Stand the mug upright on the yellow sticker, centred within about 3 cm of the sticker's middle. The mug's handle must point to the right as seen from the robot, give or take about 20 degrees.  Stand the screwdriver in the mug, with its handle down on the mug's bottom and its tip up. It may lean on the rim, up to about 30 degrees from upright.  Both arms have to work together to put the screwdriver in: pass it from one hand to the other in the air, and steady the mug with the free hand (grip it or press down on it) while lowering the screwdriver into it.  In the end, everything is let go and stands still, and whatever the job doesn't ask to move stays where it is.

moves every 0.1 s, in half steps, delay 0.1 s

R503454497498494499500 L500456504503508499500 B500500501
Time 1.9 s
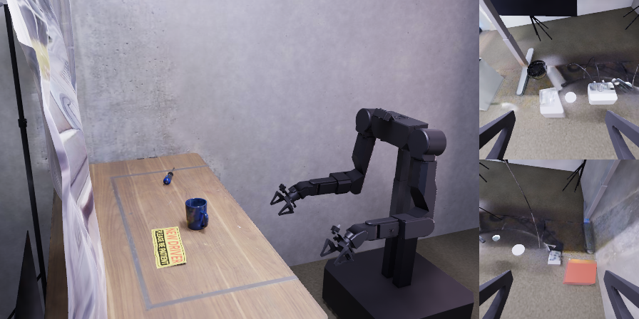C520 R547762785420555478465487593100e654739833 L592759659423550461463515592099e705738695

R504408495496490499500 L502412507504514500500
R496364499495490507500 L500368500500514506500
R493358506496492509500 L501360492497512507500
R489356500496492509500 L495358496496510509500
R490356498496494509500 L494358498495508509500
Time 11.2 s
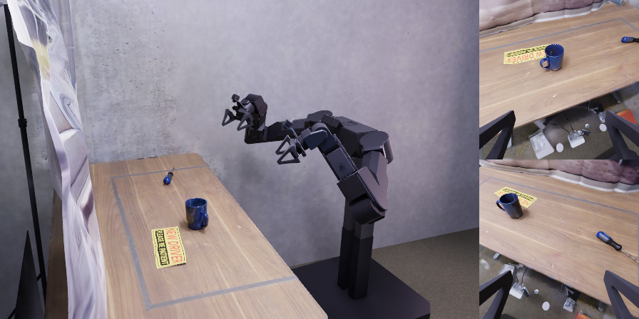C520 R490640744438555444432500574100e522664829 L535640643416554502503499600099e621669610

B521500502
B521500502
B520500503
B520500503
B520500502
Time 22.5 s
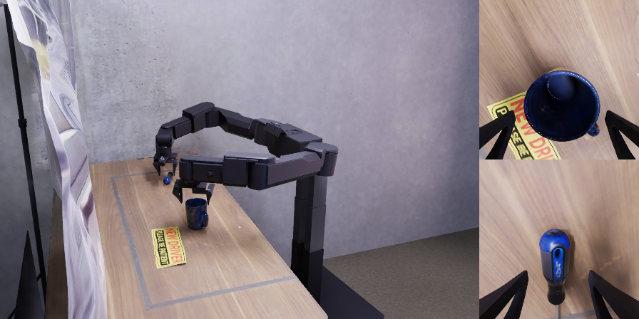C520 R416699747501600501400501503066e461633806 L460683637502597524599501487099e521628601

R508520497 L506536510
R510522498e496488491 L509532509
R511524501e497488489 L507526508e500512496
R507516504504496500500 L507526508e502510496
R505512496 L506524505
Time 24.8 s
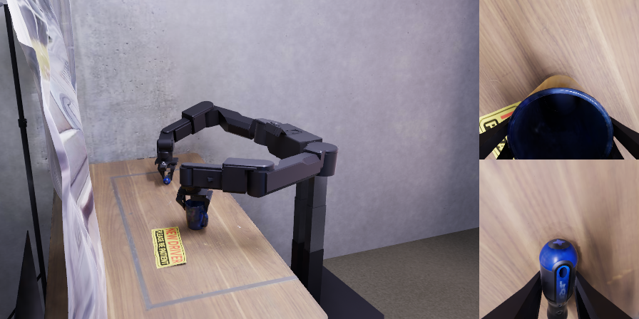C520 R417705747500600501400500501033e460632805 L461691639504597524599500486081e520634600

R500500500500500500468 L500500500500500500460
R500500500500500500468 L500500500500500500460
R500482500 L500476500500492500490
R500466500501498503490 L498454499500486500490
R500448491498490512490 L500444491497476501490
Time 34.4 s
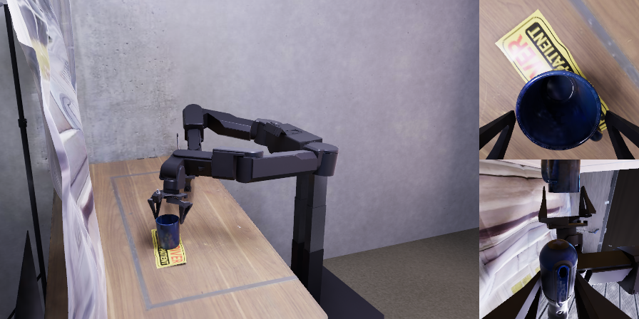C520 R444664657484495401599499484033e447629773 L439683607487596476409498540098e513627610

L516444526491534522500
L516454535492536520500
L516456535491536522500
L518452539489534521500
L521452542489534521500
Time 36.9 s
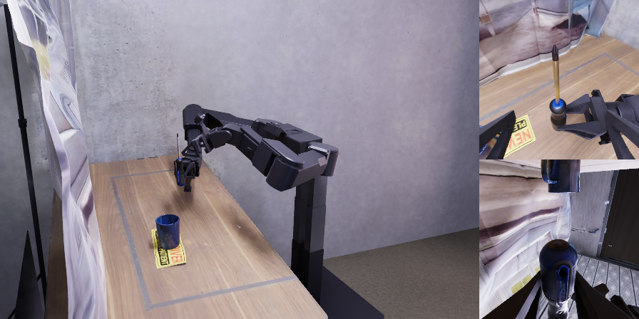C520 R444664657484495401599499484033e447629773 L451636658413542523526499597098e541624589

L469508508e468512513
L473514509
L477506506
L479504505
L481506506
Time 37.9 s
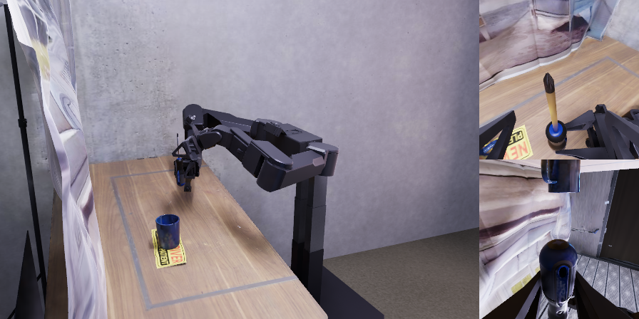C520 R444664657484495401599499484033e447629773 L442639660412542523525500597098e533626592

L496504500
L495504502
L496502500
hold
hold
hold
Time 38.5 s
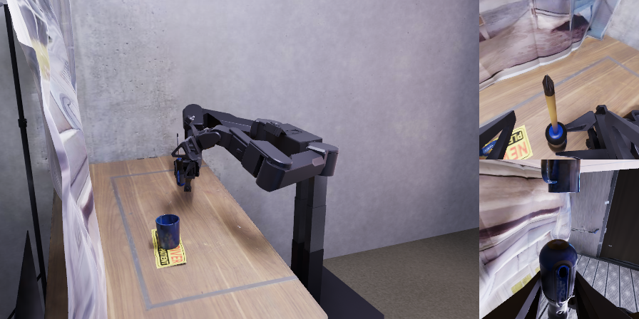C520 R444664657484495401599499484033e447629773 L442639660412543523525500597098e533626593

hold
L500500500500500500460
L500498500500500500460
L500498500500500500460
L500498500500500500460
L500498500500500500460
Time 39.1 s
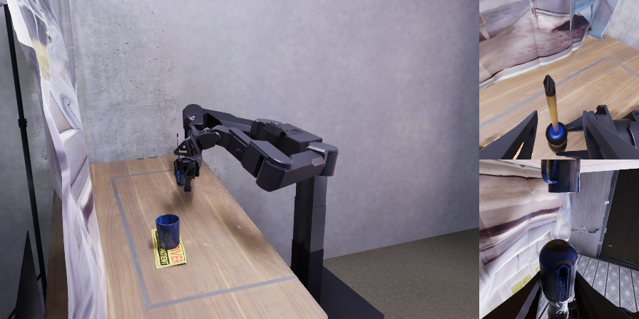C520 R444664657484495401599499484033e447629773 L442639660412543523525500597041e533626593

L500498500500500500466
L500498500500500500485
L503498504499502502494
L503498504499502502495
L501500503500500500495
hold
L503498504
L503498504
L503498504
hold
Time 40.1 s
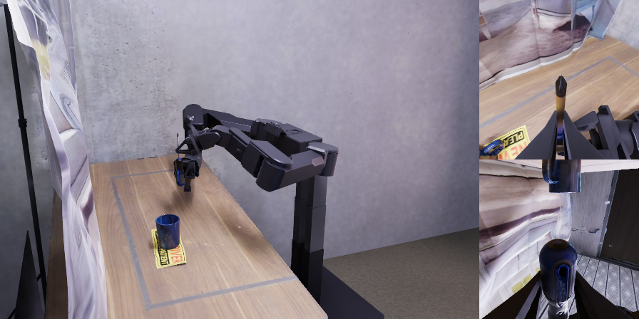C520 R444664657484495401599499484033e447629773 L441639660412543522524499597006e533626593

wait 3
R500500500500500500523
R500500500500500500523
R500500500500500500521
L497500496
L497500494
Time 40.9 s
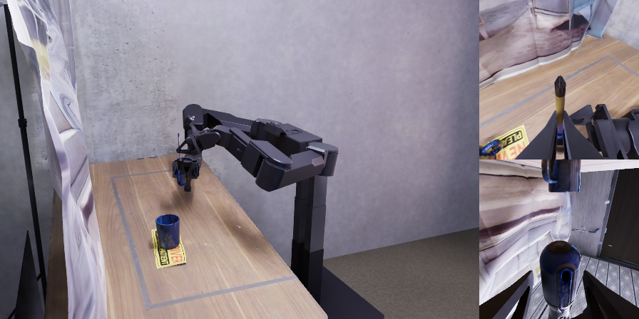C520 R444663657484495401599499484054e447629773 L442639661413543523525500597006e533626593

L497498494
L497498494
L496500469500496500495
R499500497 L493500444500492500495
R497506492511496501500 L491498414502486501495
R495510484518494500500 L489500400502484501495
R485502481516496504500e500494491 L490504407502486501495
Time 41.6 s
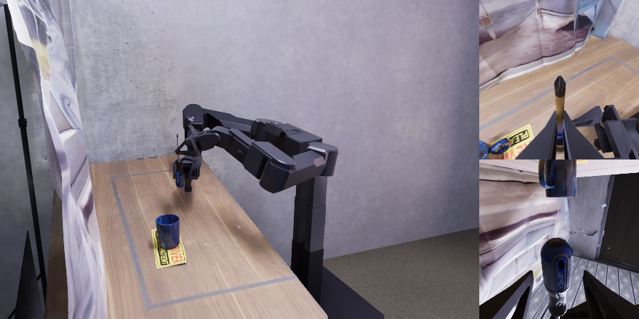C520 R445665657487499401599499487054e447628772 L441639654412542521523500597006e536627590

R480512474519496503500e498498481 L491508410501488498495
R479516467520494501500 L490508407501488498495
R480522465522494500500 L491504410500486500495e532524478
R475522462521494502500 L491506408500486500495e529528479
R468522461523496503500 L493506413504490500495
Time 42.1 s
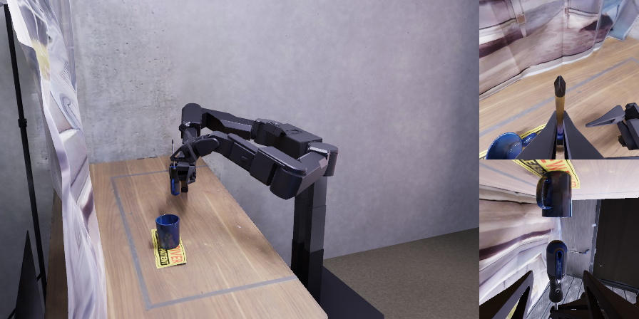C520 R444669650495518402600501495054e447626766 L439639636411542515517501599006e544629585

R466524462521498502500e496500455 L494498411504488502495
R471524460521496502500e495504453 L492494406502486501495
R468522457521494502500 L493498409502488501495
R473526457520496501500 L494500411502488501495
R468530452524496501500 L497504411502486501495
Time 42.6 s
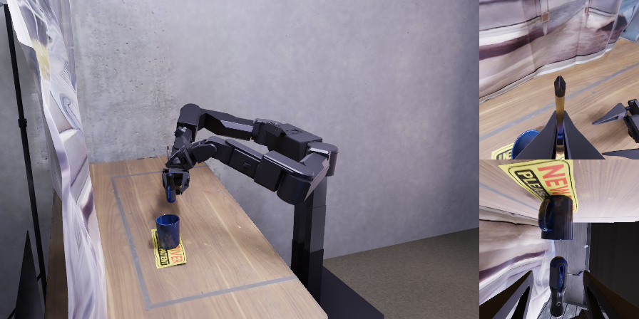C520 R439675640501537407600503502054e447625755 L437639620410542511512500599006e549632583

R468536457527494500500 L498502418502486501495
R466528462519498503500e502514445 L497502436500490500495
R468524470518500500500e501518455 L499504450500492500495
R474524475517498498500 L501504462501492498495e507514495
R478516468513498500500 L503506468501492498495e507514495
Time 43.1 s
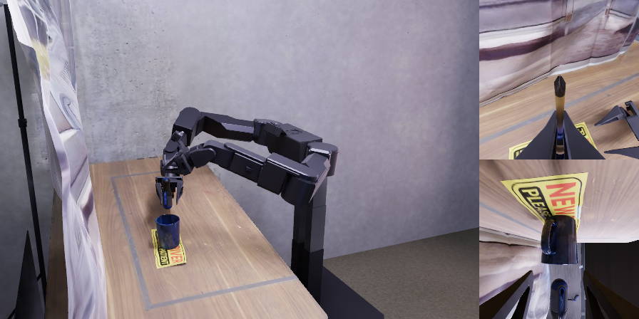C520 R435682632507555417600502510054e448625741 L436639608409542506507500600006e552633582

R483512473512498502500 L500502473502494501495
R485512485509500500500 L502498479
R485512490509500500500 L504498479
R487518491512498499500 L504498484
R487518486513498500500 L504498484
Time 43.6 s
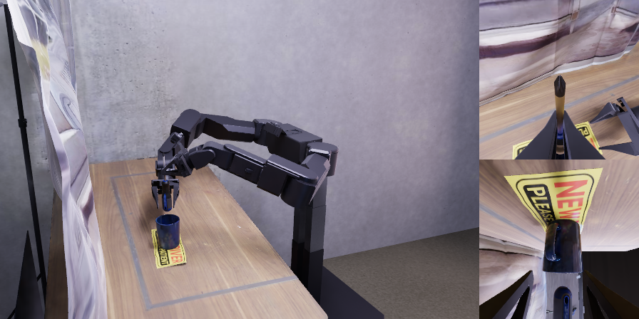C520 R434683628509563423599502514054e449626733 L436640606410542504505500600006e552634581

R489518486514498498500 L504498484
R486516488513500500500e505516469 L504498484
R484514492509502500500e501516480 L503498486
R492508494 L501500489
R496504495 L500502496
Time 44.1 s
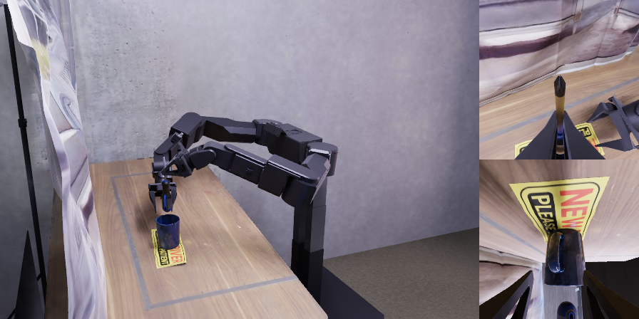C520 R432686625511570430599500516054e451627727 L436639605409542503504500600006e553634581

hold
R502502496
R501504498
hold
hold
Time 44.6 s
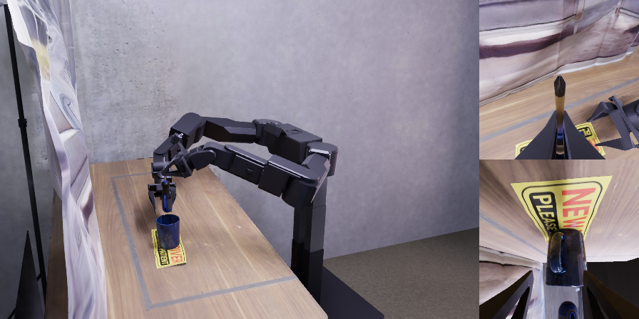C520 R432686625511570430599500515054e451628726 L436640604409542503503500600006e553635581

hold
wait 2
R500512487500500500495
R501522476500500500495
R503528472500500500493
R502524479
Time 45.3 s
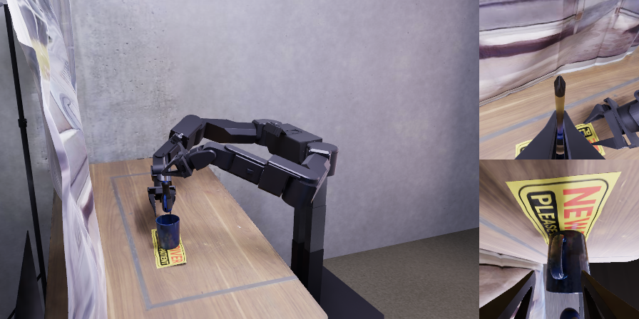C520 R432689622511570430599499515048e451630723 L436640604409542503503500600006e553635581

R495516488
R491512491
R496514491
R498514490
R500514491
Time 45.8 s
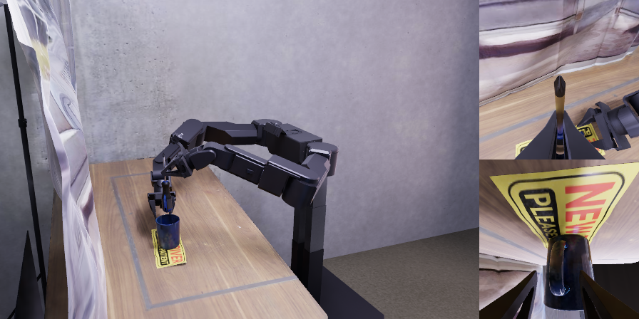C520 R432692618511570429599499515046e452633719 L436640604409542503503500600006e553635581

R497514492
R496510495
R496506500
R496504503
R495502504
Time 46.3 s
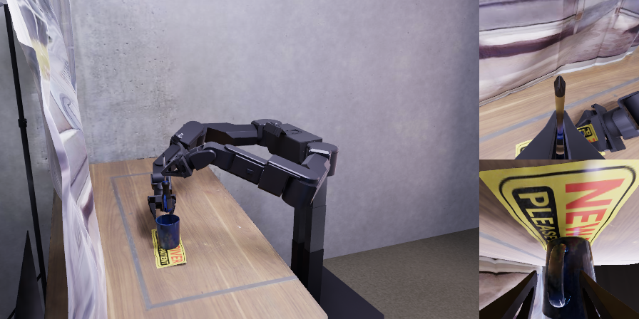C520 R432694616511570429599499515046e453634716 L436640604409542503503500600006e553635581

R495502504
R496502503
R496502503
R499500502502500501495
R499500502502500501495
R499500502500500500491
R499500502500500500491
R499500502500500500491
R499500502502500501491
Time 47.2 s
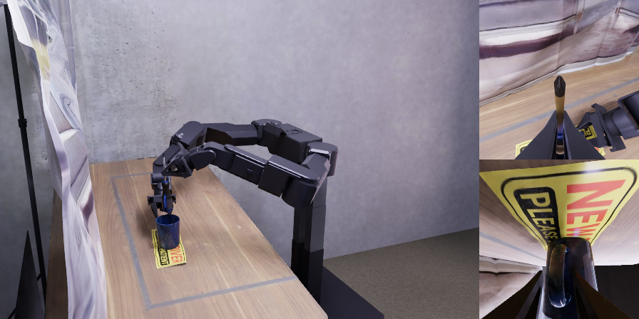C520 R432694616511570429599500515032e453634716 L436640604409542503503500600006e553635581

R499500502500500500491
R500498500500500500491
R500498500500500500491
R500498500500500500491
R500500500500500500493
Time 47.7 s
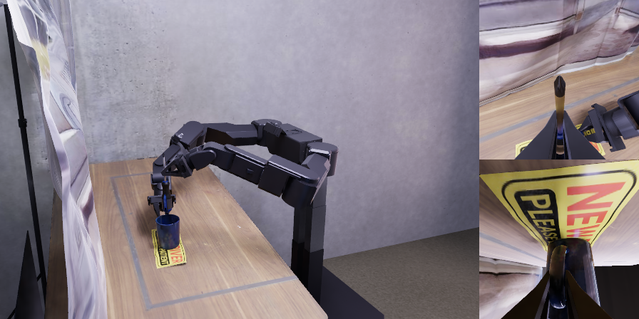C520 R432694617511570430599500515015e453634716 L436640604409542503503500600006e553635581

R500498500500500500494
R500500500500500500495
R500500500500500500495
R500500500500500500495
R500498500500500500495
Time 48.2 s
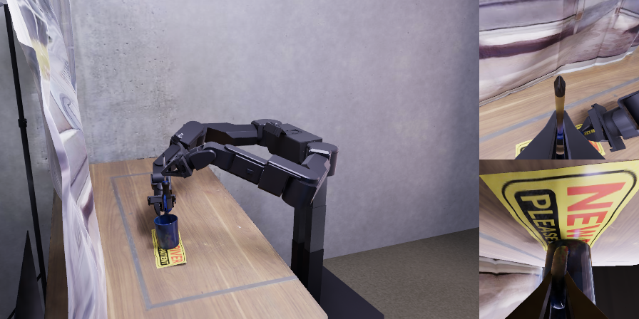C520 R432694617511570430599500515012e453634716 L436640604409542503503500600006e553635581

R500500500500500500506 L501522498
L501542498503500499495
L503570499
L501580507
L502564513
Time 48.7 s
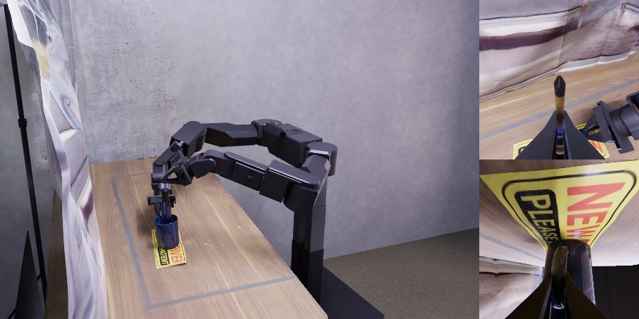C520 R432694617511570430599500515012e453634716 L436647602409541503502498600006e553639580

L498564512497502492495
L494556511498502490495
L492556511500502491495e485526503
L493542510499502493495e486524502
L489532512502502492495
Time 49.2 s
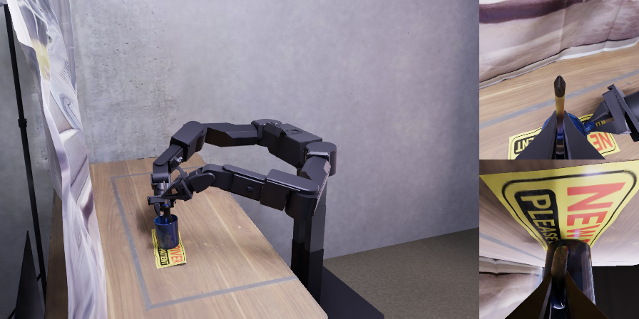C520 R432694617511570430599500515012e453634716 L436662601411546501501499600006e553644580

L484518519499504493495
L481516519499504493495
L485518517498502495495
L488516514500502496495
L489514517500504496495
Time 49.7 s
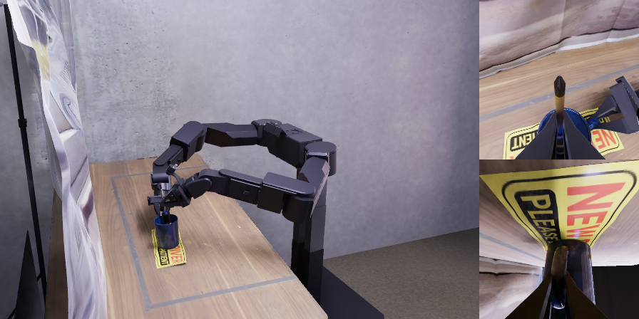C520 R432694617511570430599500515012e453634716 L434667601414551502501499600006e550646580

L487518516501504494495
L488520519499504493495
L489518517498504495495
L491514518
L493508514
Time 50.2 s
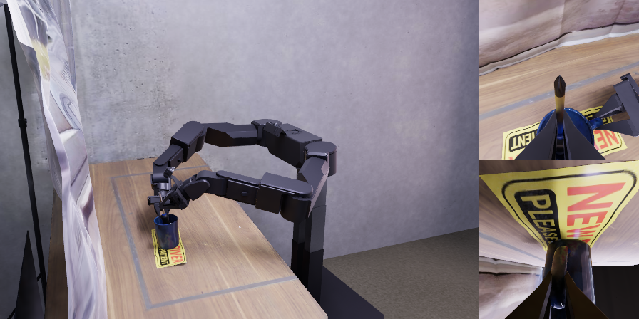C520 R432694617511570430599500515012e453634716 L433669601415553502501499600006e549646581

L493506517
L493506517
L493506517
L493506519
L495504513
L498502508
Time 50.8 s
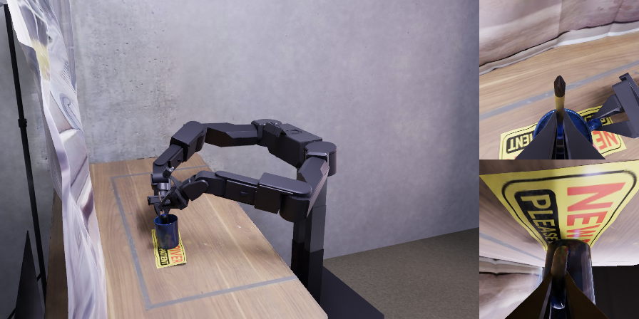C520 R432694617511570430599500515012e453634716 L432670603416554503502499600006e548646581

hold
hold
R500500500500500500534 L501500503500500500540
R500498500500500500534 L501500503500500500540
R500500500500500500523 L501500503500500500536
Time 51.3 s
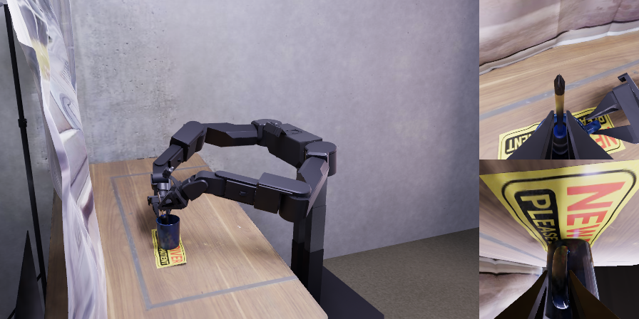C520 R432694617511570430599500515031e453634716 L432670603416554503503499600023e547646581

R500500500500500500505 L499500502500500500516
hold
hold
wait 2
R495472527 L534478500
R491446552 L568456499
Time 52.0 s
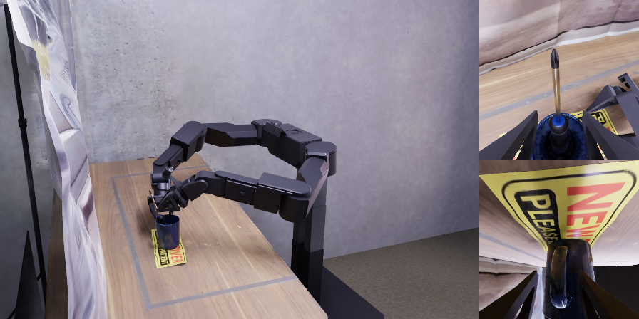C520 R432694617511570430599500516045e453633718 L432671604416554503503499600049e549646581

R486424574 L591436493
R484418575 L593418481
R502452544 L556436493499500506500
R516482513 L522464500
R517498498 L505486498
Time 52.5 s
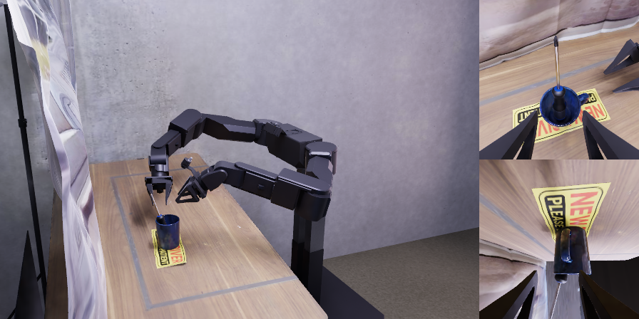C520 R428681630509571430599501514045e450625731 L448662603416555503503500600049e562643577

R515500497 L505488496
R513498498 L505488496
R513498498 L502488496
R508498497 L501488498
R504500500 L501490498
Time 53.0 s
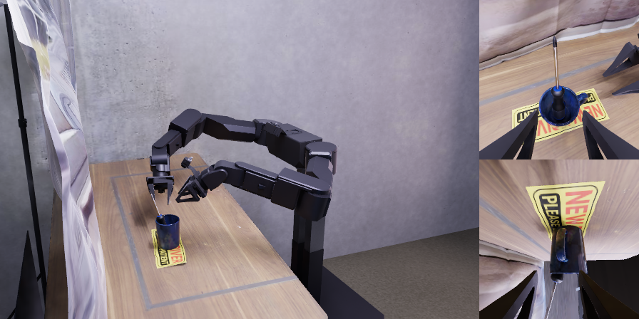C520 R430681630511571430599501515045e450624731 L448661603416555503503500600049e562643577

L501496498
hold
hold
hold
hold
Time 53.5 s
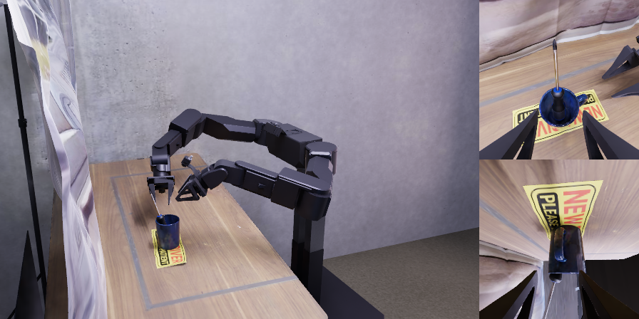C520 R430681630511571430599500516045e450624731 L448661603416554503503500600049e562642577

hold
hold
hold
hold
hold
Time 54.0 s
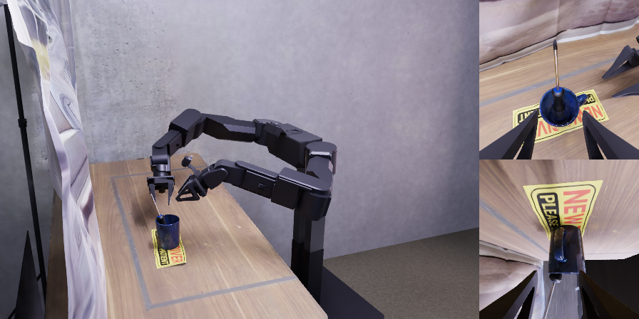C520 R430681630511570430599500516045e450624731 L449661603416554503503500600049e562642577

hold
hold
hold
hold
hold
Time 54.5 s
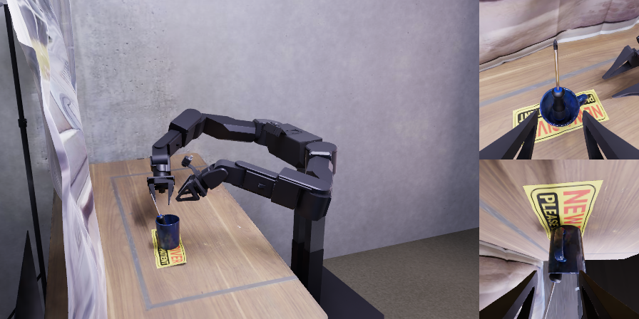C520 R430681630511570430599500516045e450624731 L449661603416554503503500600049e562642577

done
